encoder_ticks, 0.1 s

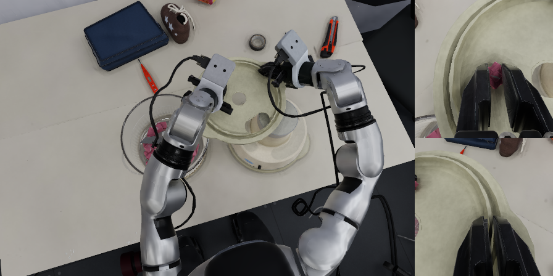R joints -86 -64 43 37 57 53 49, 409 -195 207, 60 55 -59, 59 -80 -15, 7. L joints -111 12 -39 53 -56 71 -6, 401 -85 207, 51 -48 -72, -70 -72 -2, 12. Camera 138 30 831, 24 -7 -97, -30 -95 0
1068,1315,2534,2465,2691,2649,2600,7,782,2183,1606,2649,1412,2861,1975,12

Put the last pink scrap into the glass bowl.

1068,1315,2534,2465,2691,2649,2600,0,763,2181,1593,2668,1419,2860,1951,11
